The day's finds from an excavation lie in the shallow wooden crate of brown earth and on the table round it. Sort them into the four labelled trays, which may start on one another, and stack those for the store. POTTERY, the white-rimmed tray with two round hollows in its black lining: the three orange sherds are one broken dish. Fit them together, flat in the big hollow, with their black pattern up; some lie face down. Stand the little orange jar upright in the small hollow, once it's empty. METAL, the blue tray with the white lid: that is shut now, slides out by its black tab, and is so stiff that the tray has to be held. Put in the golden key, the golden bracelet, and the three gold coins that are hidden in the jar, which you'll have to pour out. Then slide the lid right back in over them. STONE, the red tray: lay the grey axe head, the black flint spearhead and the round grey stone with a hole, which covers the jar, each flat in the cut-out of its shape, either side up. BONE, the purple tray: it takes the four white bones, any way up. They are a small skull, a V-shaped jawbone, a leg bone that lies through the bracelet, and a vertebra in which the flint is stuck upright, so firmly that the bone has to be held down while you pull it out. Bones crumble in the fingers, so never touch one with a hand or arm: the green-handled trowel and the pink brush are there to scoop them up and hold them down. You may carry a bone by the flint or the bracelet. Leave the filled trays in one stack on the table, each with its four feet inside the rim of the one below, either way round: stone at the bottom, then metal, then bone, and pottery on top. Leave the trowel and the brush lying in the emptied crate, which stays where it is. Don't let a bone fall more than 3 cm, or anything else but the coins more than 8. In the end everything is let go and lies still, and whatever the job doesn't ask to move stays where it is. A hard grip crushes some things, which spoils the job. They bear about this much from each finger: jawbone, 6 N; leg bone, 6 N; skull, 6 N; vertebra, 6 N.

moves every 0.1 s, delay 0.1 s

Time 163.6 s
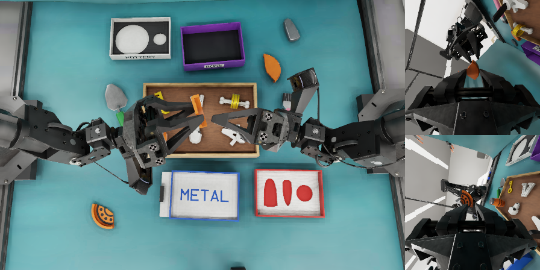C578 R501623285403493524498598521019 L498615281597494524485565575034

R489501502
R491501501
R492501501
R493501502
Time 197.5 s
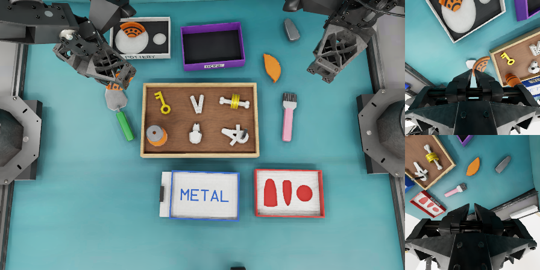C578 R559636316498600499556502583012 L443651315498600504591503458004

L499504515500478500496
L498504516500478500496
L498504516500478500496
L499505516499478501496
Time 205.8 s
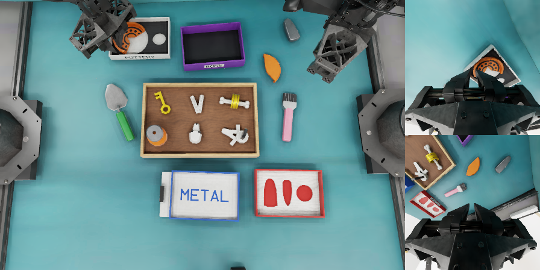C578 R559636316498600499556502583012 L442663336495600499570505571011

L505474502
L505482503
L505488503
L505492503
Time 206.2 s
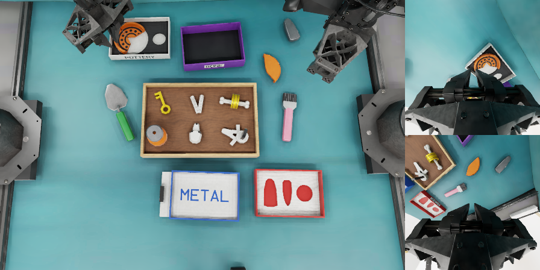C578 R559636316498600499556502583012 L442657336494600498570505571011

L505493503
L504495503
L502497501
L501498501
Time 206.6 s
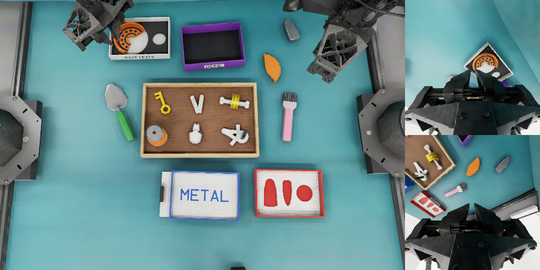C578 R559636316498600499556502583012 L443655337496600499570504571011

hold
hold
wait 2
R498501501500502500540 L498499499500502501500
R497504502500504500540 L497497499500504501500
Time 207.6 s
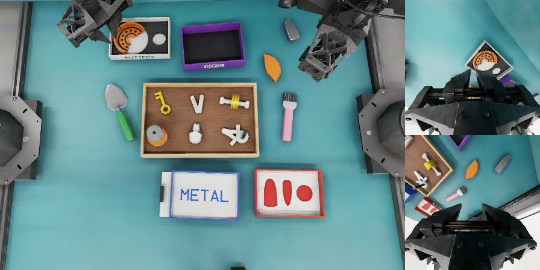C578 R557640318498600500566502575057 L442652336497600501578502562011

R484523514500521500500 L481489488499520502500
R483523515500521501500 L480489489499519502500
R483523515500521501500 L479489489499519502500
R483523515500522501500 L478489490499519502500
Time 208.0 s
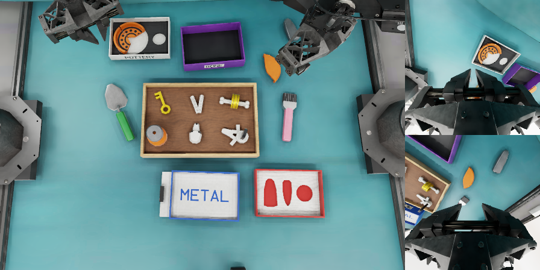C578 R552648321498600500583502556057 L437646333497600502592502539011

R483523514500522500500 L478489489499519502500
R483523515501521500500 L478490490499519502500
R485520514501519501500 L479490490499519502500
R487518513501516501500 L479490490498518502500
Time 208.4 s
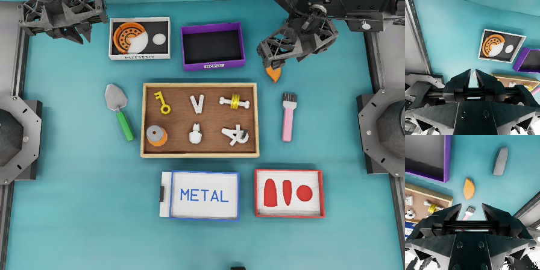C578 R547657325499600500595501532057 L431641331497600504599502513011

R492510509501510500500 L484496493498511502500
R495505506500506500500 L486497494499509502500
R497502505501503500500 L487497493499510502500
R497502505501503501500 L486497493498511502500
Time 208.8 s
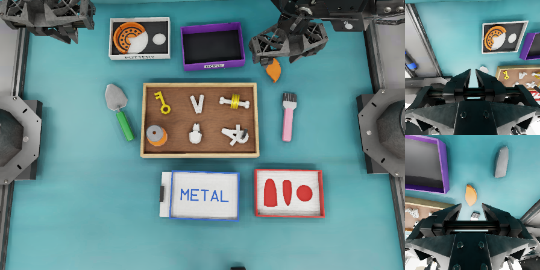C578 R544661327499600500598501520057 L426636329498600504600502495011

R499502504 L489500496498507502500
R499500503 L490501497498504502500
R500500502 L490501496499505502500
R500499502 L490501496498506501500
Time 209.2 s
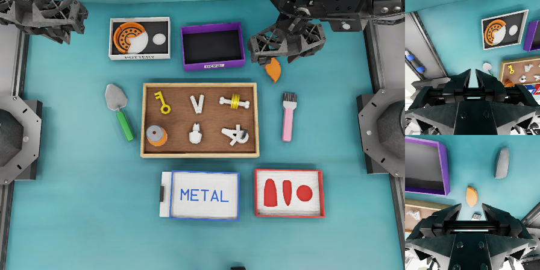C578 R544661328498600501598502519057 L424634328498600504599503484011

R500499502 L490501496498505502500
R500499502 L491502497498504502500
R500499502 L491502496498504502500
L493504498
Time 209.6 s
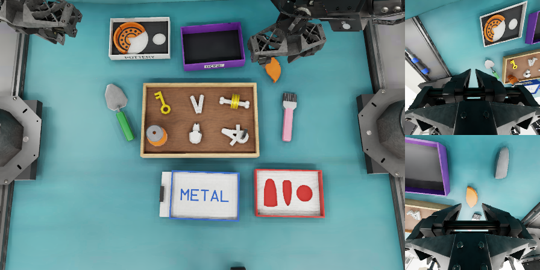C578 R544661328498600501598502518057 L422632327498600505597503476011

R500499502 L494505499
L495507500
L496506500
L496506500
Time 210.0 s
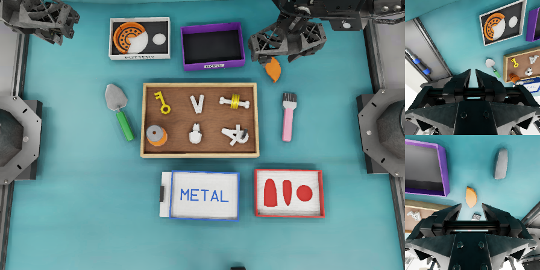C578 R544661328498600501598502518057 L422632327498600505596503474011

L497506500
L497506500
L498505500
L499503500
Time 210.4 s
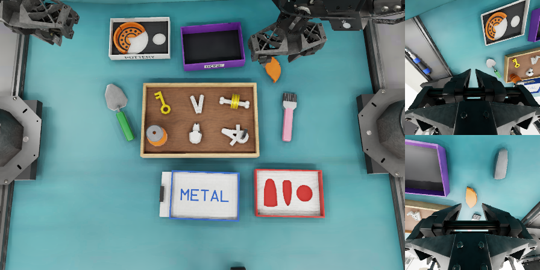C578 R544661328498600501598502518057 L421633326497600504597503475011

L499502500
hold
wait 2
R500503500
R499507500
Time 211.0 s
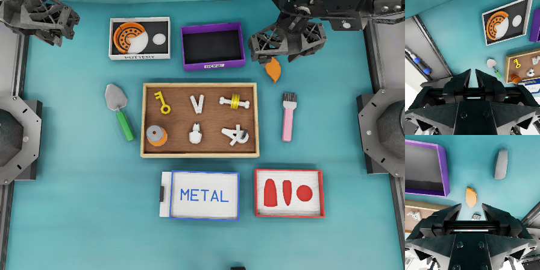C578 R544661328498600501598502518057 L421633327497600503597504475011

R500512499
R500515499
R502515498
R504512497
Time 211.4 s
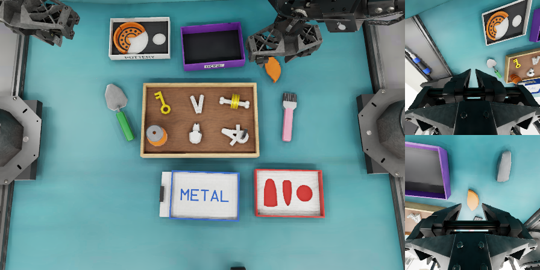C578 R542664329496600502598503518057 L421633327497600503597504475011

R505511497
R505512496
R506513496
R506512496
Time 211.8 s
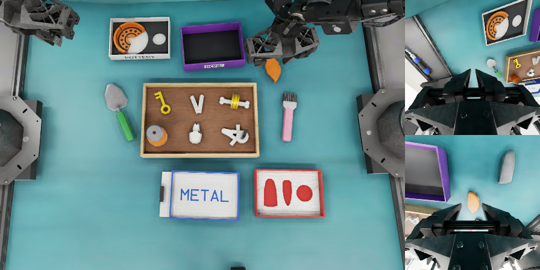C578 R542667329496600502598503518057 L421633327497600503597504475011

R506511496
R505510496
R506509496
R506506496
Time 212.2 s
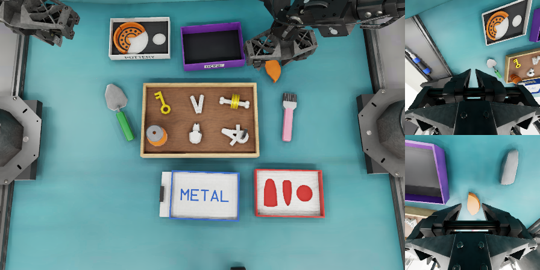C578 R542669329496600502598503518057 L421633327497600503597504475011

R507505496
R506504496
R506505496
R506504496
R505503497
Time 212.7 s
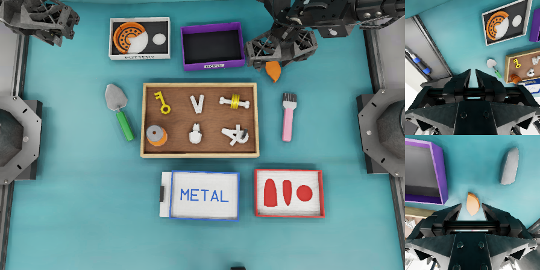C578 R543670329497600502598503518057 L421633327497600503597504475011

R503502498
R501502499
hold
hold
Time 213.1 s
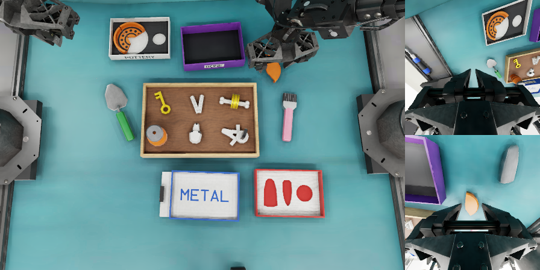C578 R543670329498600501598502518057 L421633327497600503597504475011

hold
hold
R500500500500500501460
R500499500500500501460
R500499500500500501460
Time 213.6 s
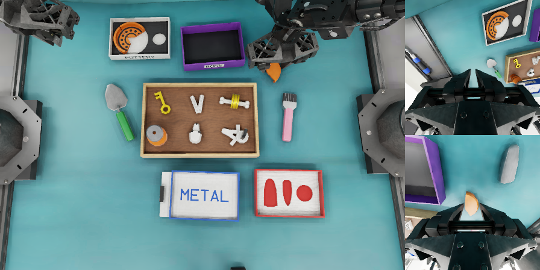C578 R544671328498600501598502518036 L421633327497600503597504475011

R500499500500500501466
R499499500500500501466
R500499501500500500466
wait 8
R500495500 L503500498502501499506
R500492500 L506500496502503498506
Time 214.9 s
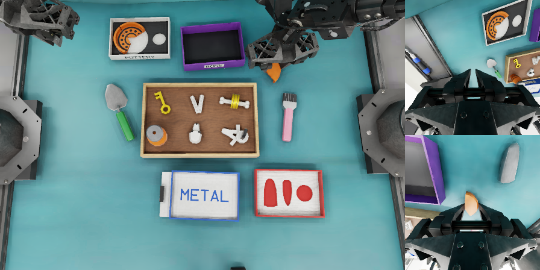C578 R544671328498600501598502518036 L421633327497600503597504475012

R498480500501499502490 L513500492505507494500
R495471499502498503490 L519500488507510492500
R491467496504495505490 L525500484509514489500
R489468494505493508490 L528499482510516487500
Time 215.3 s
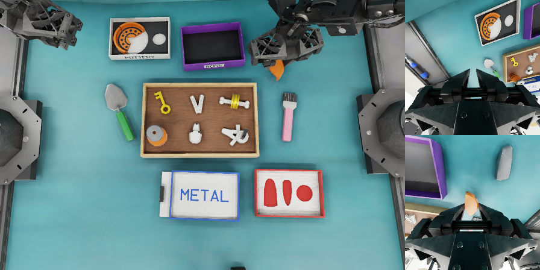C578 R544665328497600501598503519036 L425634325504599509595499468016

R484475489507488511490 L528499482512515485500
R483484484508485513490 L526499483512513484500
R483490481509484514490 L526499484512513483500
R483492481509484514490 L526500483512514483500
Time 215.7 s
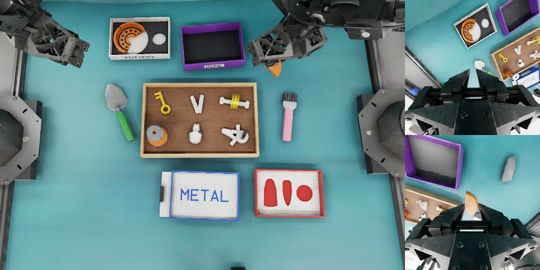C578 R538656325481598509593515534036 L435634319526594522586488450016

R483493482510484515490 L528500482511514482500
R484493483510485516490 L529500481511514482500
R484492483511485517490 L530500479510514482500
R484493482510485517490 L532500478510515482500
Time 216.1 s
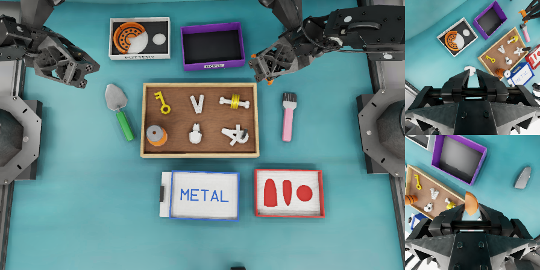C578 R533654321464592515583525550036 L443635315546584528575480437016

R483493481511485517490 L534499476509515482500
R482492481511485517490 L535499476509514481500
R483492480511485516490 L536501474508514482500
R484492480511486516490 L537500473507515483500
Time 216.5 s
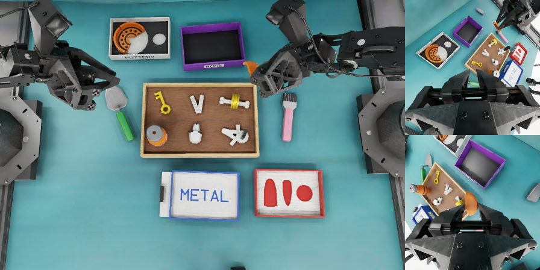C578 R526650316443580518567532567036 L455634308568568527558474423016

R488495484508490511490 L526501480504510488500
R488495484508490511490 L524501480503509489500
R486494482510489512490 L527502479503510488500
R484493480511488514490 L531501475504511487500
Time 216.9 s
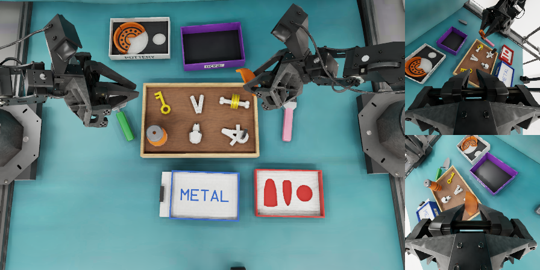C578 R521647311429568517551533579036 L466634302581555522543471415016

R484495479510489514490 L532501473504511486500
R485496480510489514490 L532500474503510486500
R485496478511489513490 L533499475503509485500
R485496478511489513490 L532496477503508484500
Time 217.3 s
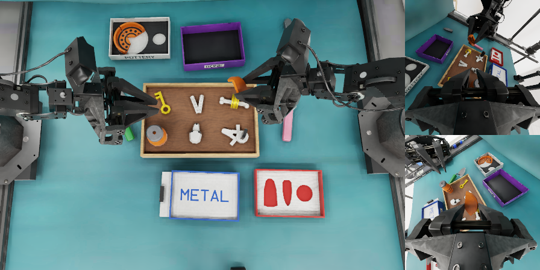C578 R514642305415550515533529590036 L478636294591539513526469409016

R485496478511490513490 L530495478503508483500
R486498478510490514490 L522495484502506483500
R485497478511490515490 L516494488502504483500
R485496478511491517490 L509494492501503489500
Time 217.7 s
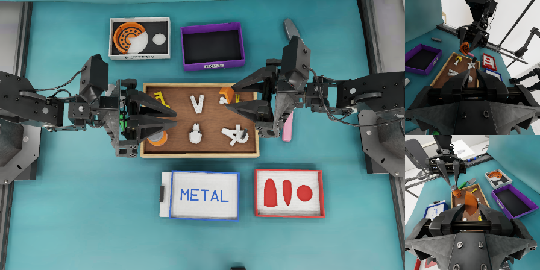C578 R508639299407534511519521596036 L486636289597524508516468406016

R485495477511491517490 L506494494501502494500
R486495477511492518490 L504495496501501497500
R485494477511493518490 L503496497
R489495483507495513490 L502496497
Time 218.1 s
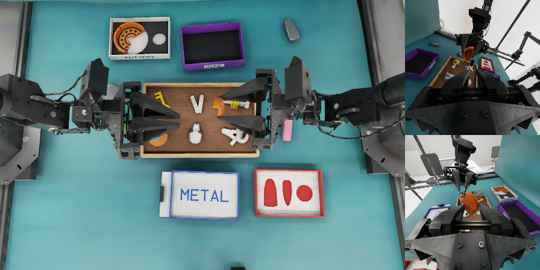C578 R502635292401510505506508599036 L487636288598518507512469406016

R490495485506496512490 L502496496
R490495486506497512490 L502497498
R489494484506496512490 L501498499
R493497488504497508490
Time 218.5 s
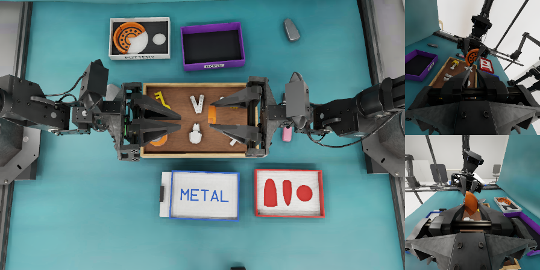C578 R499633288400496501501501600036 L487635287598516506511469406016

R495498489503498507490
R495499490503498507490
R494498489503498507490
R495498490503498507490
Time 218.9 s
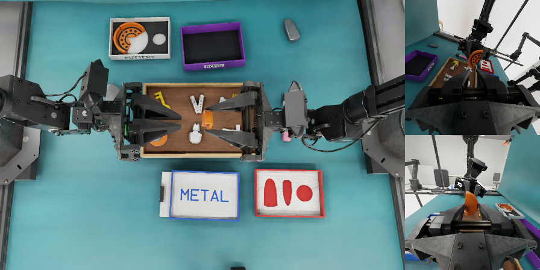C578 R497631286401489500500498600036 L488635287599516506511469406016

R497500491502498505490
R497499492502498504490
R497500492502498504490
R498500492501498503490
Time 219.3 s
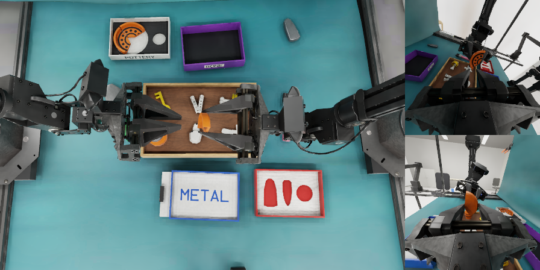C578 R496630284401483499499495600036 L488635287599516506511469406016

R499501493
R500501494
R501501495
R501501495
R501502495
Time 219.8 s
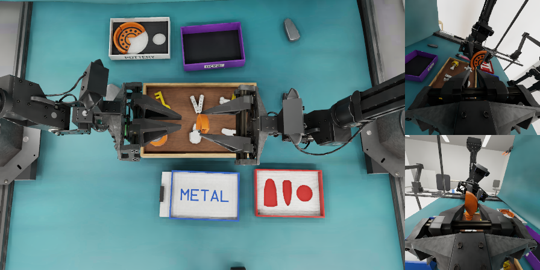C578 R495630283402481498499494600036 L488635287599516506511469406016

R500502496
R500501498
hold
hold
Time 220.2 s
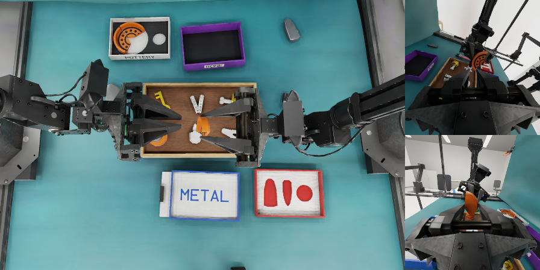C578 R496630282402481497498494600036 L488634287599516506511469406016

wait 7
L503501502
L507501503
L512501503
L514501503
L511502503
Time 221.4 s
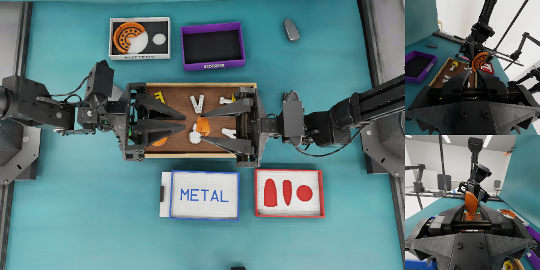C578 R495630282402481497498494600036 L490635287599516506511469406016

L510501504
L510501503
L509500504
L508501503
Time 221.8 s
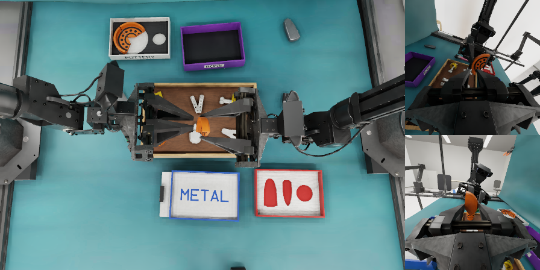C578 R495630282402481497498494600036 L494636287599516506510469405016

L508501502
L507500501
L506500501
L506500501
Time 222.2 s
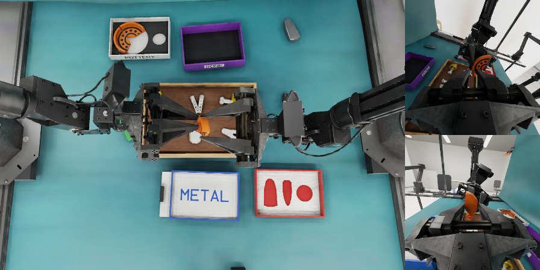C578 R495630282402481497498494600036 L496636288599516506511469406016

L504500501
L503498501
hold
hold
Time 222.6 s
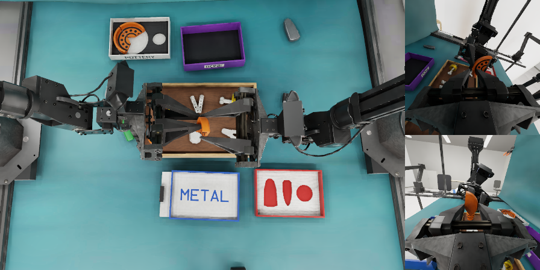C578 R495630282402481497498494600036 L497636288599516506511469406016

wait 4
L500498500500500499483
L500499500499500499483
L500499500499500499494
hold
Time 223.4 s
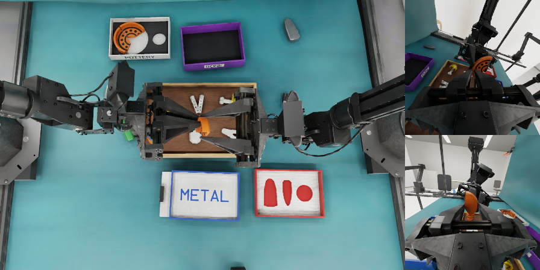C578 R495630282402481496498494600036 L497636288599516506511469406004

hold
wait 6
R500501500500500500517
R500501500500500500517
R500501500500500500515
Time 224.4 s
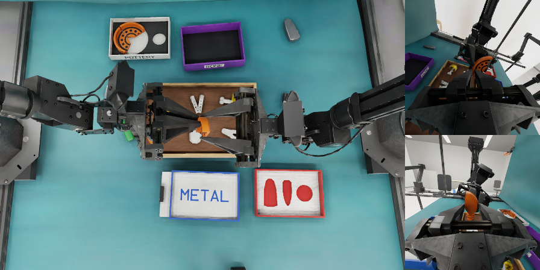C578 R495630282402481496498494600043 L498636288599515506511468406004

hold
hold
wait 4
R503501500500500493500
R506503500500500487500
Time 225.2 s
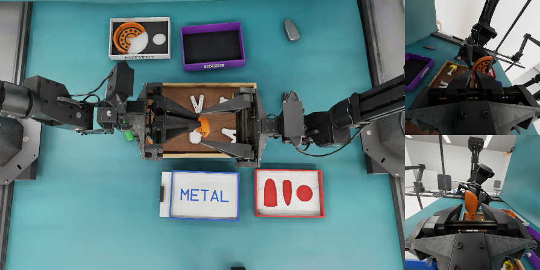C578 R495631282402482496498494600052 L498636288599515506511468406004

R516501500500500483500 L497500501501500501496
R524501501500500482500 L494500503
R529503501500500481500 L490500506505499503496
R531504502501500482500 L488499510509499504496
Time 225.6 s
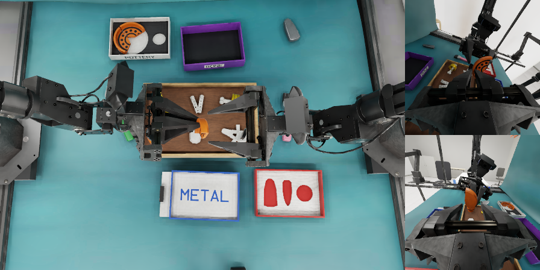C578 R500633282400502496496494600052 L497637287598517506511469405004

R528502503501500483500 L489499514513499507496
R525501502501500484500 L489501518516499509496
R524501502500500485500 L490502521518499511496
R522501503500501486500 L491502521519500511496
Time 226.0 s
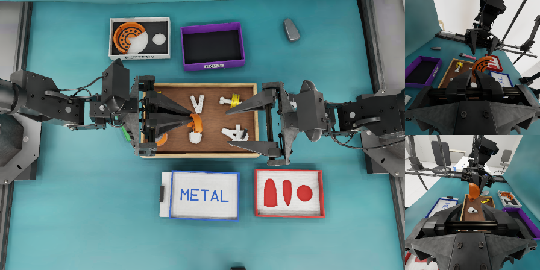C578 R509633282402522496494495600052 L493637291597525509512486402004

R522502503500501486500 L491503520518501512496
R522502503500500486500 L492502521518501512496
R522502502500500486500 L492502521518502512496
R522502502501500486500 L493501521519502512496
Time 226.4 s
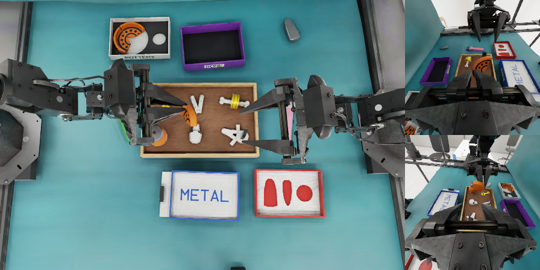C578 R515634283407537495493496600052 L489639297592538513509512401004

R522502502500500486500 L494500521518503512496
R521502502500500486500 L495499521518504512496
R520501503500501485500 L495499522517505513496
R519499503500501486500 L495499523517505513496
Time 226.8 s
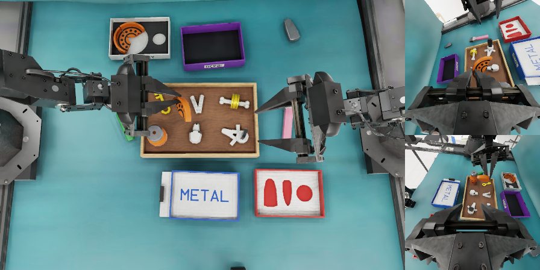C578 R523635283415552495492496600052 L487641303585549517498535406004

R518497502500501486500 L494499523516505513496
R517497502500501486500 L494499522515506513496
R517497502501501485500 L494499522513506513496
R517497503502500484500 L494499523513507514496
